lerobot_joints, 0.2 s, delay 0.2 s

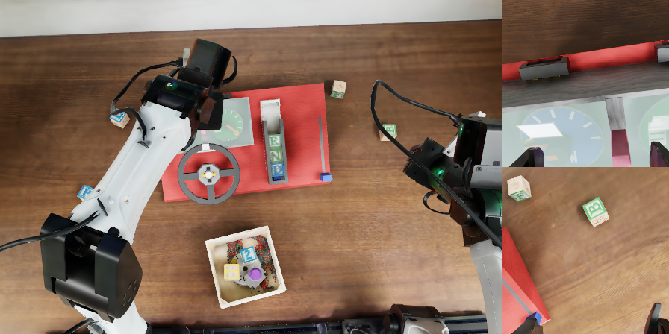R joints -7 62 62 -53 0 28, 288 -285 231, 60 -7 -80, -44 -86 -25, 50. L joints -23 106 96 -56 -17 -14, 428 123 178, 45 13 -88, -1 -99 -15, 51. Camera 34 36 895, 36 -2 -93, -4 -100 1
{"right_j1.pos": -6.5, "right_j2.pos": 61.9, "right_j3.pos": 61.9, "right_j4.pos": -53.4, "right_j5.pos": 0.4, "right_j6.pos": 27.5, "right_grip.pos": 50, "left_j1.pos": -23.2, "left_j2.pos": 106.3, "left_j3.pos": 95.8, "left_j4.pos": -56.0, "left_j5.pos": -17.5, "left_j6.pos": -14.4, "left_grip.pos": 52}

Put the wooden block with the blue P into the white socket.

{"right_j1.pos": -6.5, "right_j2.pos": 61.9, "right_j3.pos": 61.9, "right_j4.pos": -53.4, "right_j5.pos": 0.4, "right_j6.pos": 27.5, "right_grip.pos": 50, "left_j1.pos": -14.4, "left_j2.pos": 101.0, "left_j3.pos": 92.3, "left_j4.pos": -58.7, "left_j5.pos": -12.5, "left_j6.pos": -1.2, "left_grip.pos": 52}
